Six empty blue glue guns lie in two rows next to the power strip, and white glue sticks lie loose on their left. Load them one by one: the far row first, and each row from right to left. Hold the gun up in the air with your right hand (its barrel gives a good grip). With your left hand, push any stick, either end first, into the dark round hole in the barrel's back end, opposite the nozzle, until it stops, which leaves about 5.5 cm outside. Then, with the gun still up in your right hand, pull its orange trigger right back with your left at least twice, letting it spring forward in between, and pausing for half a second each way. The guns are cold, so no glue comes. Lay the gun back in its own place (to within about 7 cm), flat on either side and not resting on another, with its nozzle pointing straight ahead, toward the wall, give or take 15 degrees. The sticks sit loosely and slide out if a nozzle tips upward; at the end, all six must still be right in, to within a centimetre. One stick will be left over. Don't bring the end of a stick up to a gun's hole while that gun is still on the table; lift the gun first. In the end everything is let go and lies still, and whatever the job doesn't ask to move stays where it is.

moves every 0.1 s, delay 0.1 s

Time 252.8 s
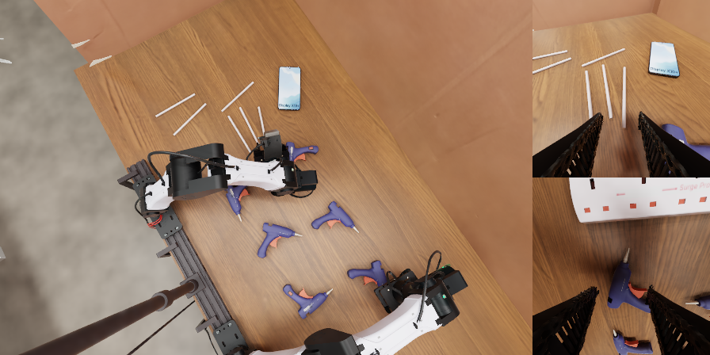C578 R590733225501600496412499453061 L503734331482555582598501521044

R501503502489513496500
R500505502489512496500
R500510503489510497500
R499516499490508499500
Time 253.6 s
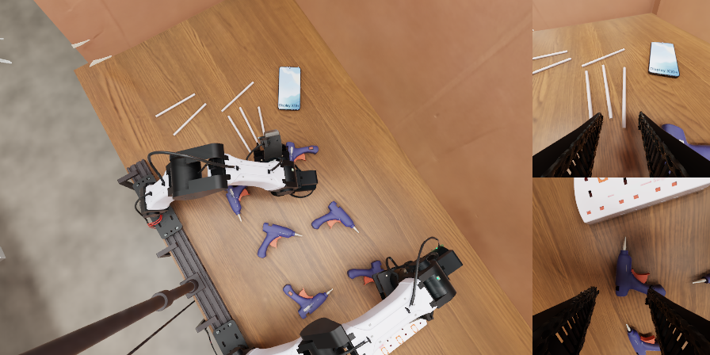C578 R590728229506599487405501468061 L503734331482555582598501521044

R499520498491504501500
R501520495492503501500
R501520494493502501500
R501520494493501502500
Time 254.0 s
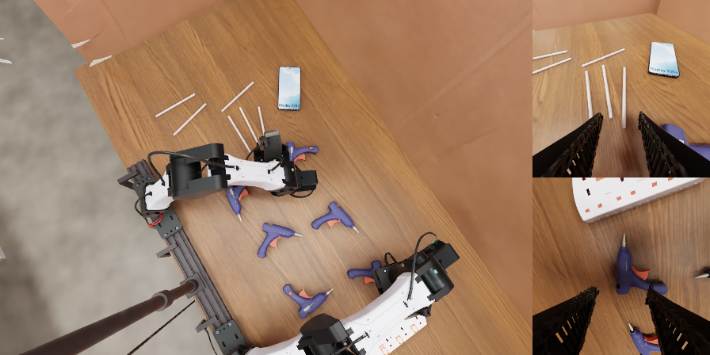C578 R589728230506599486404502471061 L503734331482555582598501521044

R500521494493501502500
R500518495494501502500
R499511497496500501500
R500504499
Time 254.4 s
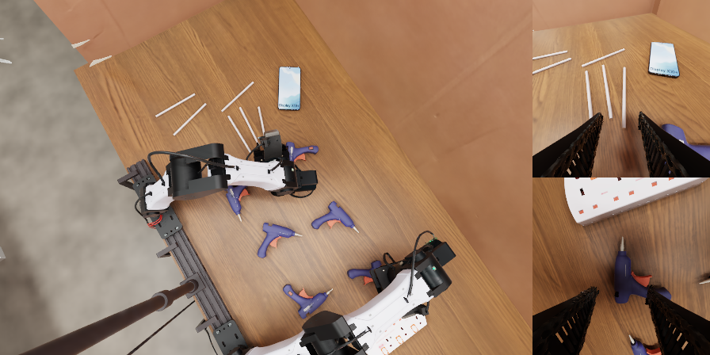C578 R589733229504598481404499472061 L503734331482555582598501521044

hold
hold
hold
hold
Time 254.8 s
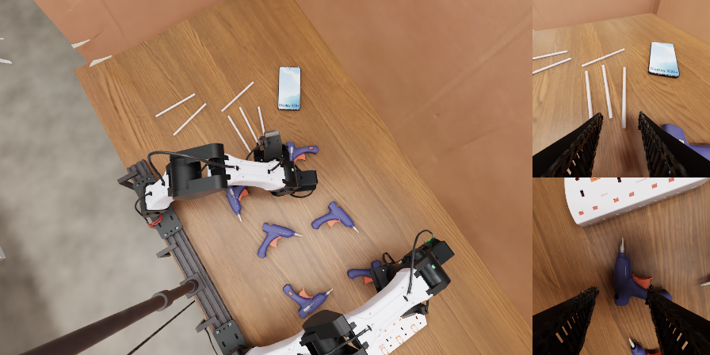C578 R590733229505598480404499471061 L503734331482555582598501521044

R500506493502502501500 L500505507500501498500
R501512486504504502500 L501510514500501496500
R499521479507507503500 L496514519501502497500
R500520476511510503500 L489514523500503500500
R500512482510508501500 L487514518500502505500
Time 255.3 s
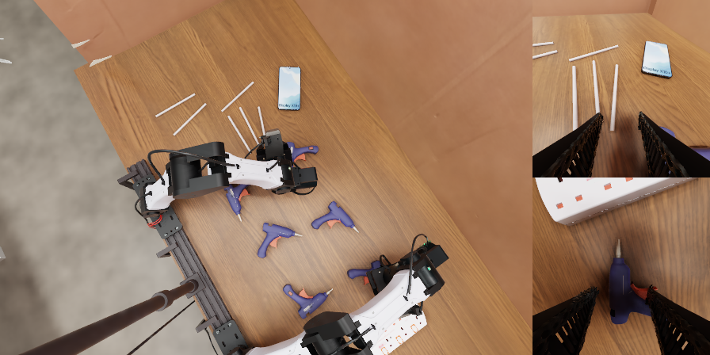C578 R589745223500598483403496477061 L506739336489555583598491519044

R501502492509505499500 L488513510499502508500
R499499499506502499500 L493513504499502507500
R498501500505502500500 L492517503499501507500
R498502500504502501500 L491519503498500508500
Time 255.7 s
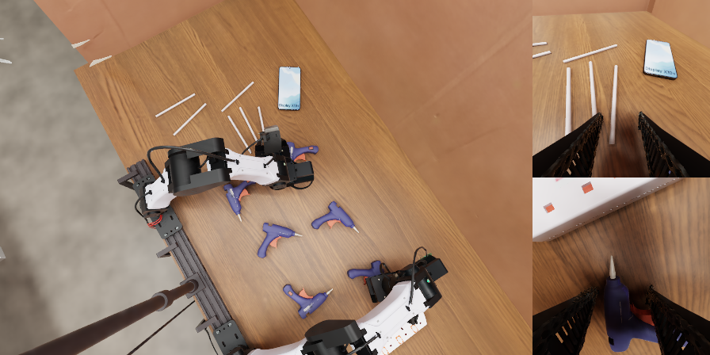C578 R590746222501599485402498479061 L506740337489555583598494518044

R498504499504502501500 L491519502498500507500
R498506499504501501500 L493515503499500506500
R497507499504501502500 L494513503499500505500
R497508499504501502500 L495512503499500504500
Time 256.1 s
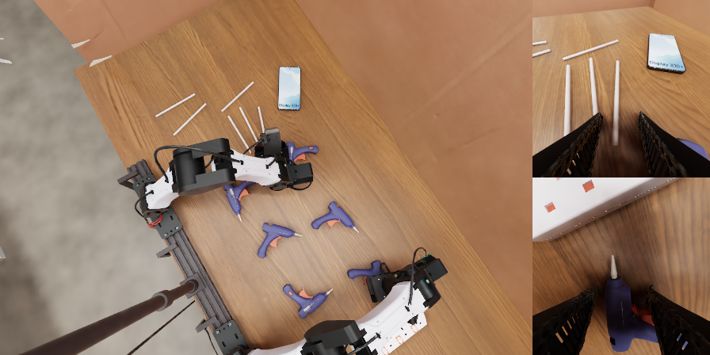C578 R590746222503599486402500479061 L505744337486555583598498517044

R496509499503501502500 L495511503499499504500
R496509498503501503500 L496511503499499503500
R496509498503501503500 L496511503499499503500
R496509498503501503500 L496511502498499503500
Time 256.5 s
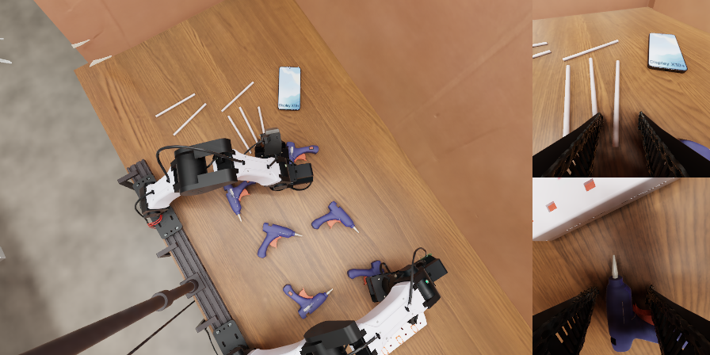C578 R590746223503599486402500479061 L505744337486554583598499517044

R496509498503501503500 L496510502498499502500
R495509498503501503500 L496510502
R495509498503501503500 L496510502
R495509498503501503460 L496509502498499502460
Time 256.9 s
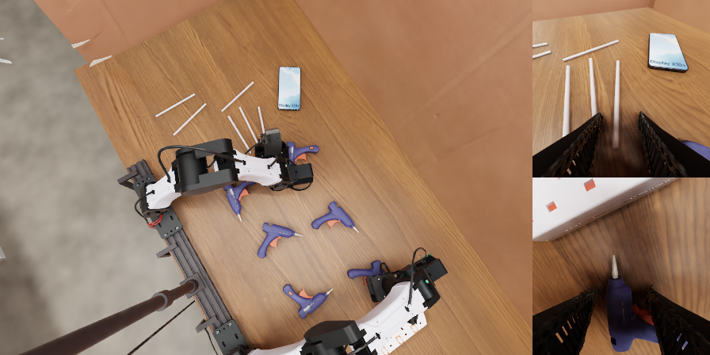C578 R590747223503599487402500479061 L505745337485553583598500517044

R495509498503501503460 L496508501498500501460
R493507497502501505460 L497506500497500501480
R492507495502502505469 L497506499497500501495
R493507497503501504469 L496506499497500501495
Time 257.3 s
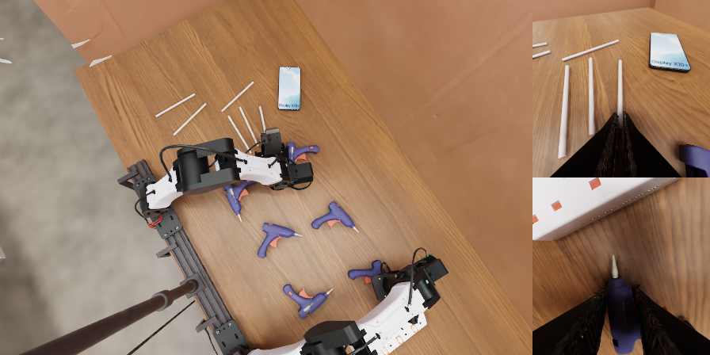C578 R591747223505599487402502479031 L505745338485553584598500518006

R493507497503501504469 L496506499497500501495
R492499497502501505490 L496497499
R492491497502501505490 L496489499
R494476497503501504490 L497474499
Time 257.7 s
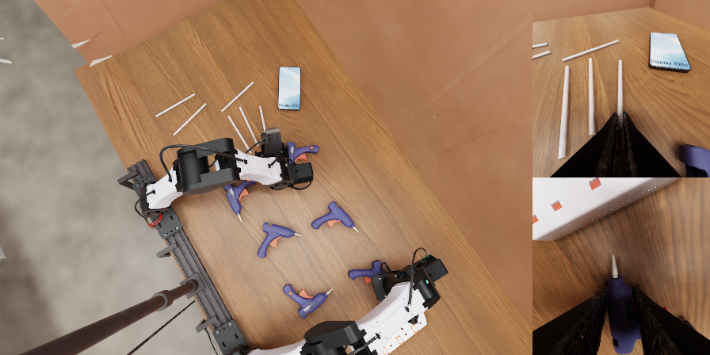C578 R590746222502599486402499479031 L504745338484553583598501518006

R500462500504501501490 L499459499
R507465503505501498490 L506461499500500495495
R509474504505501496490 L514464501503501492495
R506482502505501497490 L516469503505501492495
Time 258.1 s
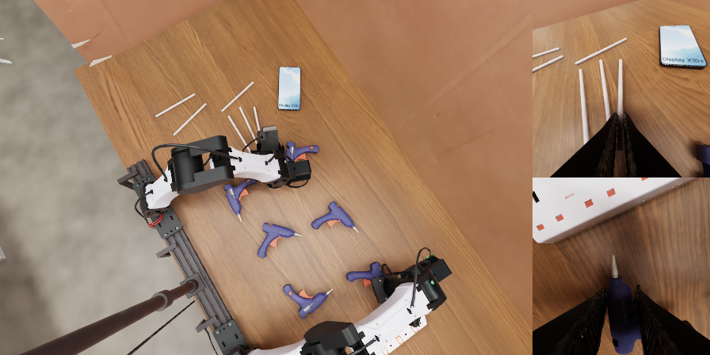C578 R589741222499599485402496479031 L501742337481558579598508518006

R504484501505501498490 L513472503506501493495
R504484501505501498490 L513471503506501493495
R504484501505501498490 L513471503506501493495
R505484501504501497490 L512474503506501494495
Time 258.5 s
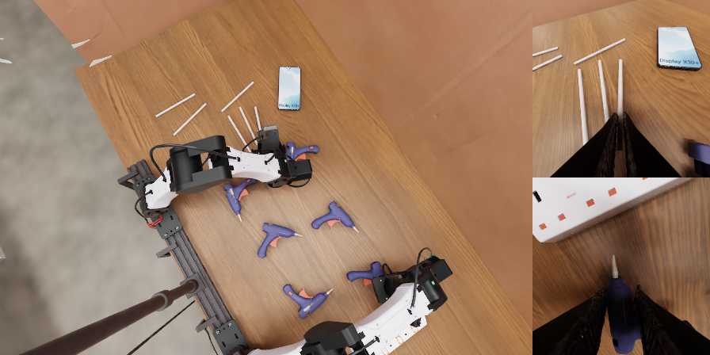C578 R588741222498599487402496480031 L502739337483558580598504518006

R505485501503500497490 L508481502506501496495
R504486502502500497490 L503491501504500499495
R503490501 L500497501
R501496500
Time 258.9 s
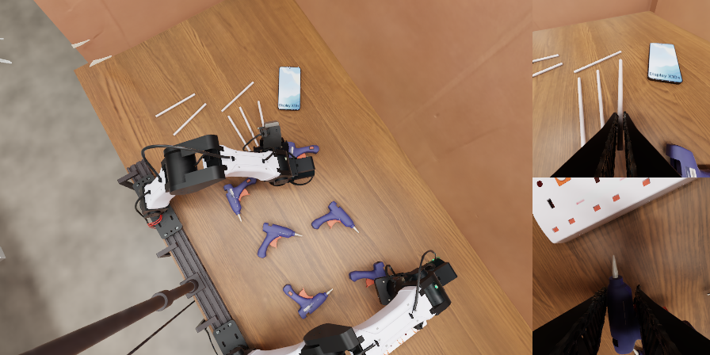C578 R590737222501599489402499481031 L503735338484555582598502518006

hold
R499502499 L501502499
R499503499 L501502499
R499503499 L501502499
R499502499 L500502499
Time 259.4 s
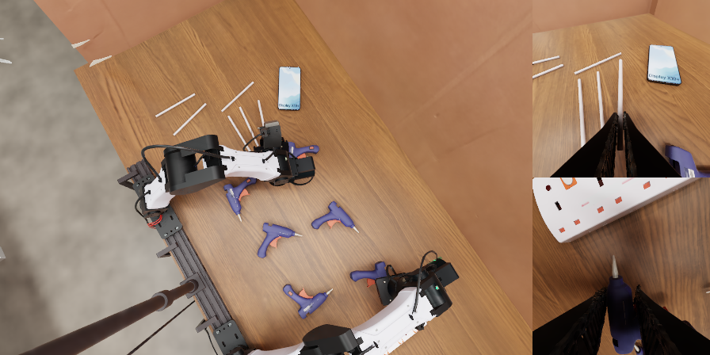C578 R590737222501599490402499481031 L504735338484555582598501518006

R499502499 L500502499
R499502499 L500502499
R499502499 L500502499
R499502499 L499502500
R499502499 L499502500
R498493501502497499490 L499493496499504501495
R496484503505494498490 L499484492499508500495
R491476509509490495490 L496477483499516501495
R488472515513486492490 L493474476499521502495
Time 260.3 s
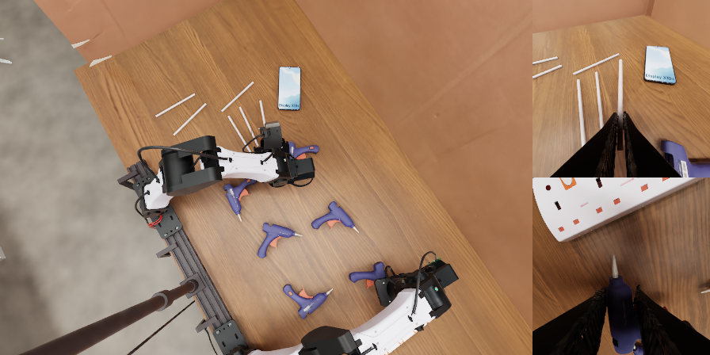C578 R589734223504600493403502477031 L505731336491554583599497513006

R481473519515483492490 L491478471499525505495
R477477522516481493490 L490483469499527508495
R474482523516481494490 L489487469499528510495
R473484526516480494490 L489488468499528510495
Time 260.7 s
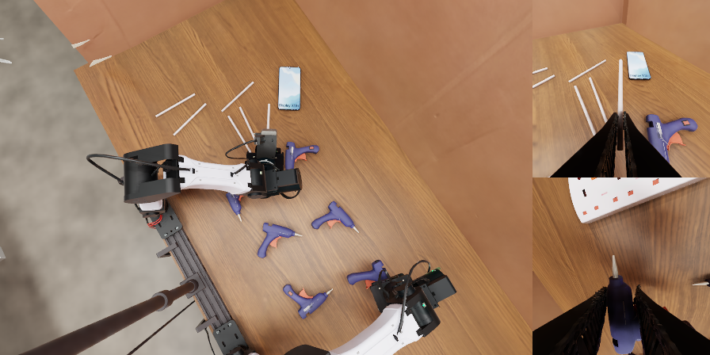C578 R584724227518598513409521463031 L504720326517553583599495484006

R471483529515479494490 L490488468499528509495
R471482530516478494490 L491489468499529508495
R471482530516478494490 L492490468500529508495
R471482529516478493490 L492491467500529508495
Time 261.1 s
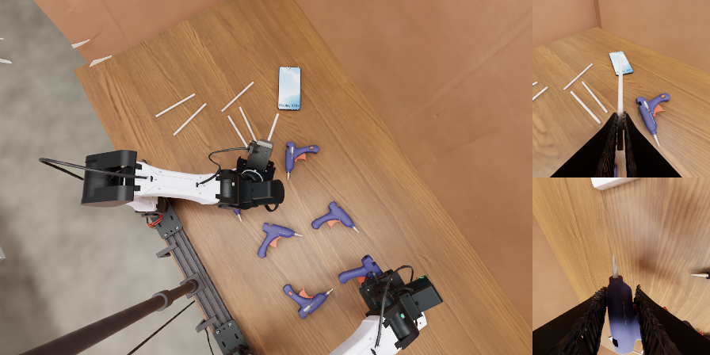C578 R578717233523592532420537452031 L502713316538553576591496458006

R471483530516478493490 L493492467500529508495
R470483530517478493490 L494492466500529507495
R470482530517478494490 L495492466500530506495
R469482530517478494490 L494494465501530506495
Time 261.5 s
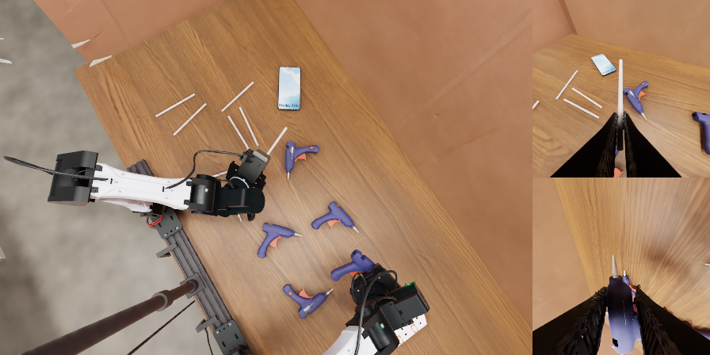C578 R571710239525582551435553446031 L501705306557553563576496435006

R469482531517478493490 L494495465501530506495
R468482530517477493490 L494496463501530507495
R468482529516477494490 L494496463501531507495
R468482528516478493490 L494496462501531506495
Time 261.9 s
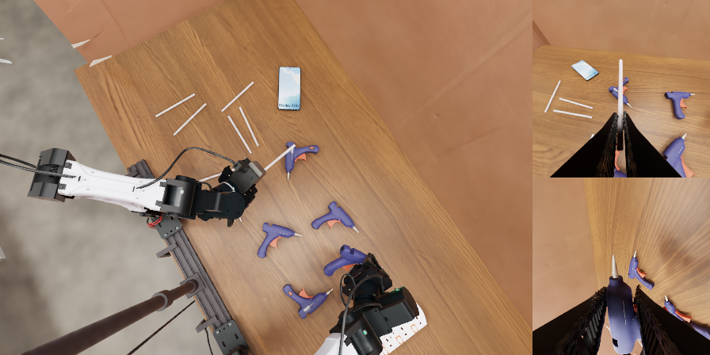C578 R565704246523570568452569445031 L500699296571553546555498417006

R470483527514480494490 L495494461501531505495
R471486524512482496490 L496493460501531505495
R479491518509487499490 L497491460501532504495
R484497512505491501490 L498484459500532502495
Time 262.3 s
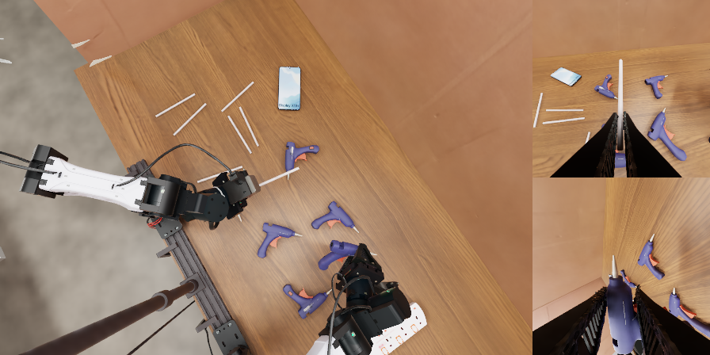C578 R560699251518561577463577447031 L498697288578556529534501406006

R488500509503494501490 L501479457499532500495
R490501508502495501490 L502479456499532500495
R491501508502495501490 L502486466499525500495
R491501508502495501490 L504490468499523500495
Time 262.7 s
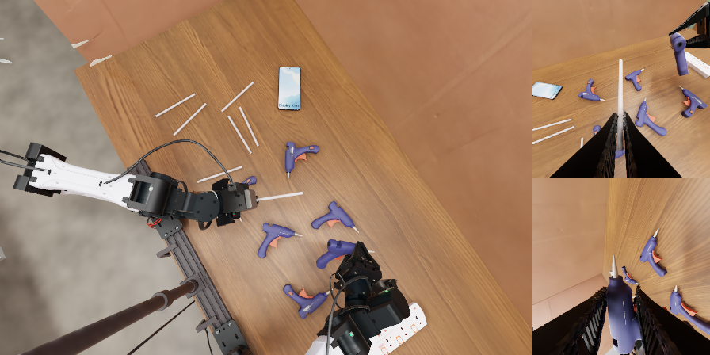C578 R559699252516560578464577448031 L498691278582556509510501400006

R493502506502496501490 L505492470499521500495
R496502503 L506493471500520500495
R498502501 L505494475500517500495
R500502501 L506497478499515500495
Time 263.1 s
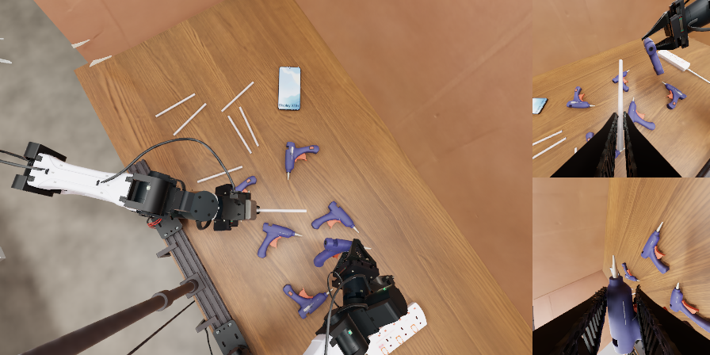C578 R557699253513559580465578448031 L499689272583556496495501400006

R500502501 L507497481499512499495
R501502500 L508497483499511499495
R501502500 L508497484499510499495
R501502500 L508495484499510498495
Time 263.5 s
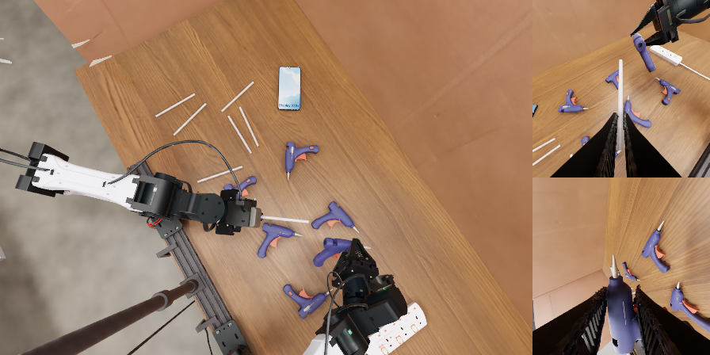C578 R557698253513559580466578448031 L501691269581558490487501401006

R501502500 L507495485498510498495
R501502500 L505495487499509499495
R501502500 L504495489499507499495
R501502500 L503494492499506498495
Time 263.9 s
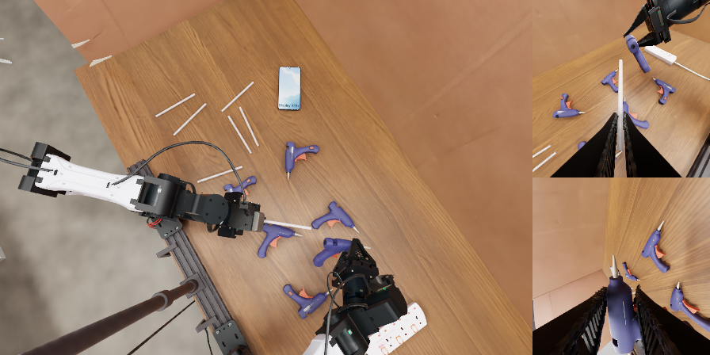C578 R557698253513559580466578448031 L502690267580558487483501401006

R501502500 L502496493499505499495
R501502500 L502496493498505499495
R501502500 L502496493498504499495
R501502500 L502496494499504499495
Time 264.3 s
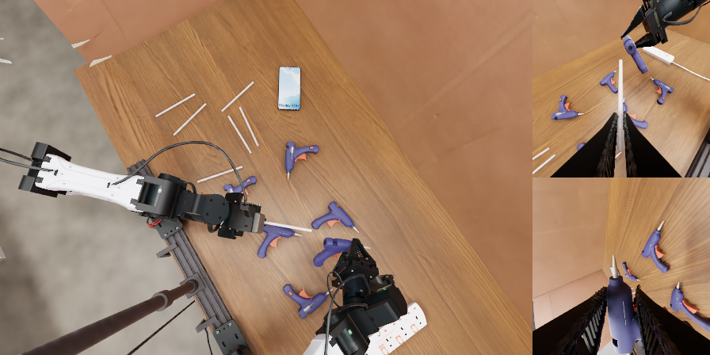C578 R557699253513559580466578448031 L503690266580558484481500402006

L501497496
L501498498
hold
hold
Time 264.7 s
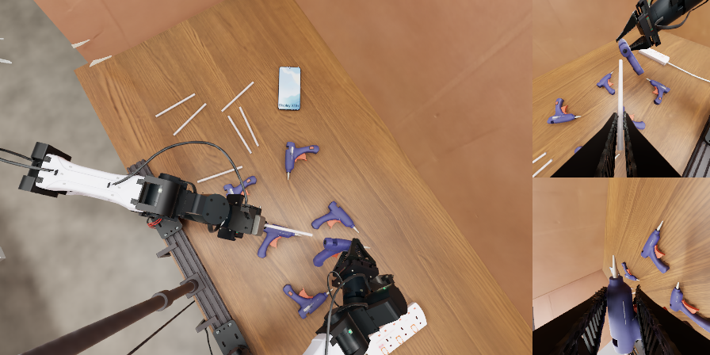C578 R557699253512559580465578448031 L503689265580557482478500402006

hold
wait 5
L504497496500497499495
L508494493500496499495
L510493493499494499495
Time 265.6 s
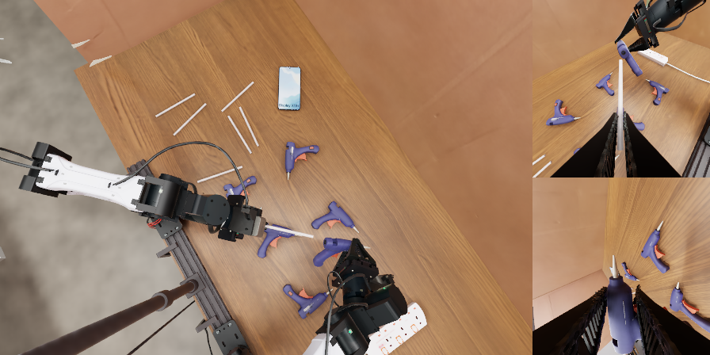C578 R557699253512559580465578448031 L504688263580556481477500403006

L507495498499494500495
L506496500500493500495
L505497500500494500495
L505497499500494500495
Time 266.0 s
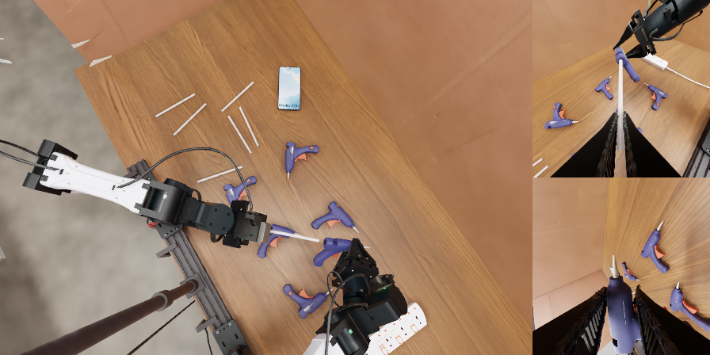C578 R557699253512559580465578448031 L507686261581556484481500402006

L505497499500494500495
L505496499500494500495
L505497499500494500495
L503499501500495500495
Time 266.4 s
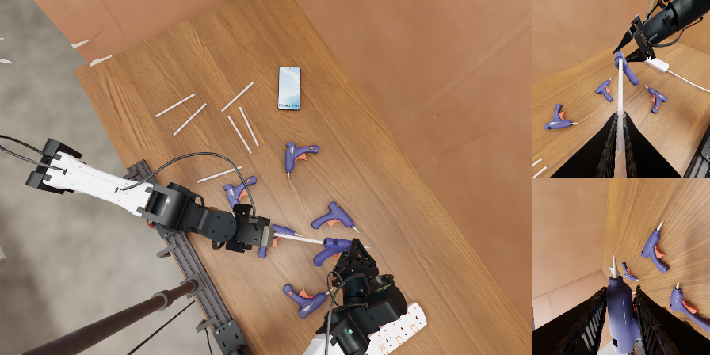C578 R557699253513559580465578448031 L508685259582555486483500401006

L501501503500495500495
L500501503500496500495
L500501503500497500495
L500501503
